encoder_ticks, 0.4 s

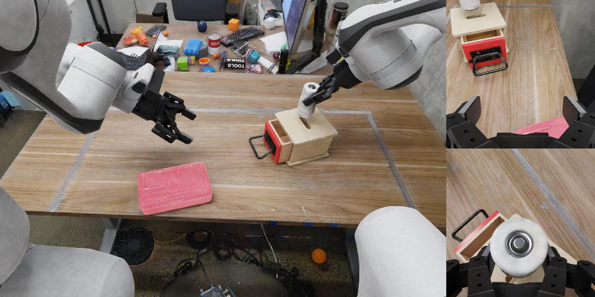R joints 103 -23 -107 -130 22 150 -132, 588 -234 216, 29 51 -81, 87 -50 0, 46. L joints -2 1 5 -141 -63 117 91, 450 108 207, 0 -79 -61, -100 0 0, 85. Camera -100 5 734, 67 2 -74, 3 -100 0
3216,1784,828,563,2303,3751,545,46,2021,2059,2107,444,1336,3381,3083,85

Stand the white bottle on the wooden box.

3184,1796,849,548,2302,3746,542,35,2021,2059,2107,444,1336,3380,3083,85
